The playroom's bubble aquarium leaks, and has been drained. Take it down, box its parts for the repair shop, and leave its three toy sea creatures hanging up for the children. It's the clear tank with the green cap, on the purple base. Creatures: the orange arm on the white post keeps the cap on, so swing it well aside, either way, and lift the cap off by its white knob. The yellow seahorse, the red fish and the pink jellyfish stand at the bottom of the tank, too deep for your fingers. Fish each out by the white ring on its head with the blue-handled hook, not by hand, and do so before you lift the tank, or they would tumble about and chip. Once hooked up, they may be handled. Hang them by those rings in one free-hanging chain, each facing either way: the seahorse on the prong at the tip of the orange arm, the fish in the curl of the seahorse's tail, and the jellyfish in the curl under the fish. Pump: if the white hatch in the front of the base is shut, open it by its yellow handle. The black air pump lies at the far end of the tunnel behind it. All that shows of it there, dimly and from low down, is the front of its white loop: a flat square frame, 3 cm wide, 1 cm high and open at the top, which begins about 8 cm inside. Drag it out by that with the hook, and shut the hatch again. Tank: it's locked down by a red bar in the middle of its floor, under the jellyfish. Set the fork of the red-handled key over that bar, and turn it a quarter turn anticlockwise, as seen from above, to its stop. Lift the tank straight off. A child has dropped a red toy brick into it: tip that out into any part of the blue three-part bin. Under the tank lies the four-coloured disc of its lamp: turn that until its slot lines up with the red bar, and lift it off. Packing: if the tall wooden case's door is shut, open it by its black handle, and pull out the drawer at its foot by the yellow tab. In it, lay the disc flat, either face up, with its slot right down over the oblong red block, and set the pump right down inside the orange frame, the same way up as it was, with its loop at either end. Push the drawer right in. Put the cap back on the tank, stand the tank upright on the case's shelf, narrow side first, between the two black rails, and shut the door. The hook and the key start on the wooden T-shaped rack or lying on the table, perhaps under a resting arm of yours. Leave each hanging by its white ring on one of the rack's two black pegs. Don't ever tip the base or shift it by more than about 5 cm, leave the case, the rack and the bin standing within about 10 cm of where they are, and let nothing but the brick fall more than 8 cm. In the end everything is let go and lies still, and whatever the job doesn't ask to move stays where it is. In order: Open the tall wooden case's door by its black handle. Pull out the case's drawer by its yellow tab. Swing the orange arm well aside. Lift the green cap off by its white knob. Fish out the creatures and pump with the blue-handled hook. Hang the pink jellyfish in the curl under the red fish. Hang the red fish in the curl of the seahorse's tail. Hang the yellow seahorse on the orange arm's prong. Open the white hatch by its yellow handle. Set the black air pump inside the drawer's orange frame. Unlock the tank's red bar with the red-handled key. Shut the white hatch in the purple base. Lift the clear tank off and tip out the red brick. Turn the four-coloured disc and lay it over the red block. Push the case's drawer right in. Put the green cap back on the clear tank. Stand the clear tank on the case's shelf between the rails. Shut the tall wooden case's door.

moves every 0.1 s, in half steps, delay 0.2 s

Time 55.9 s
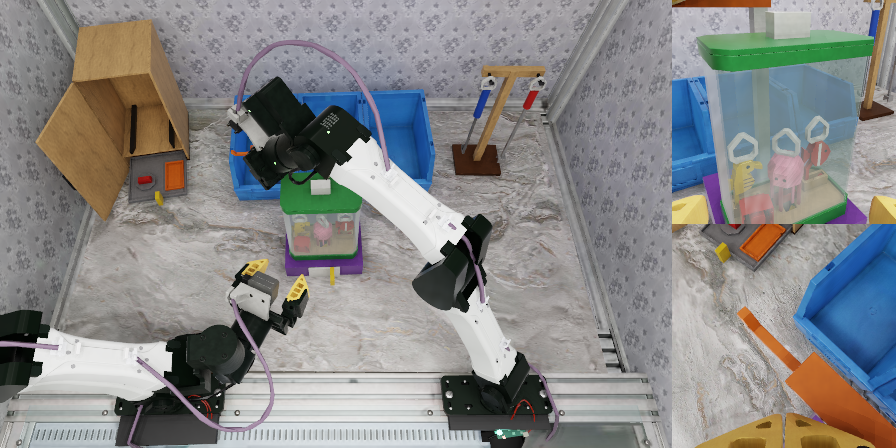C561 R463667375449575541566503575000 L476685331542500591591499458064

R503502527507508499500
R505502528507508499500
R503502527507508499500
R503502527507508499500
R503502527507508499500
R503502527507508499500
R503502527507508499500
R504502525507508499500
R505502519505506498500
R505502512504504497500
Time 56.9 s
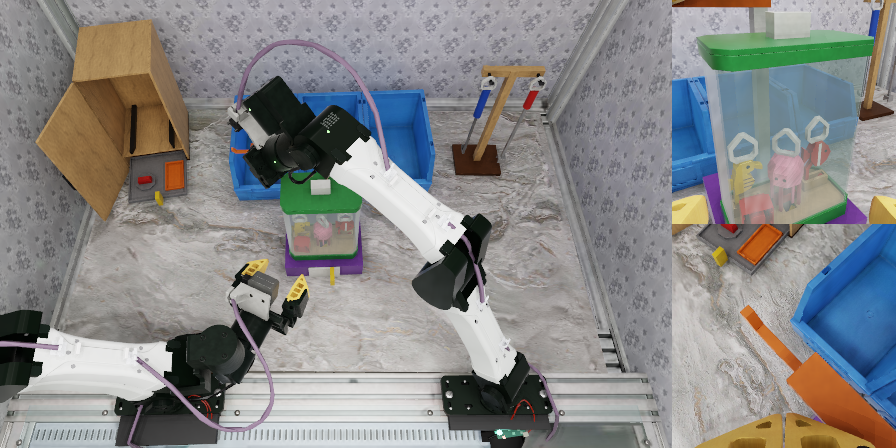C561 R463667376449574543566503575000 L476685331542500591591499458064

R505502507
R505502507
R506502506
R506502506
